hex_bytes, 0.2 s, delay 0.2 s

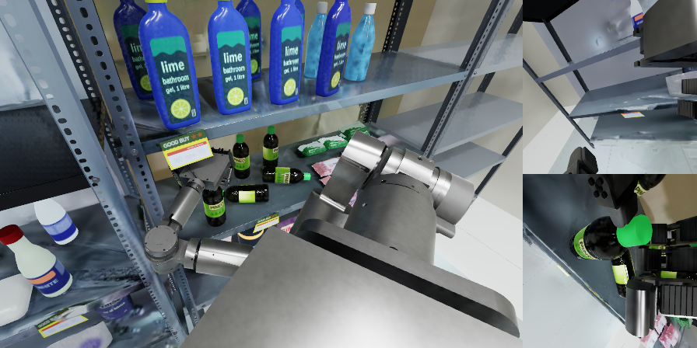R -156 475 589, -11 92 37, -72 18 -67, 15, tips -59 -78 127, -64 -105 129, -34 -106 113, -5 -90 65. L -586 705 -160, -88 45 14, 21 11 97, 129, tips -62 47 147, -95 192 126, -74 219 119, -11 105 32. Base. Head -59 38. Camera 655, 0 61 79, 100 0 0

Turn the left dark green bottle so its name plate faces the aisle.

7FC7F880380A7F58009268088B38927AF75987075D67392F800800800800800800800800800000800800800800800800800800800800800800800800800800800
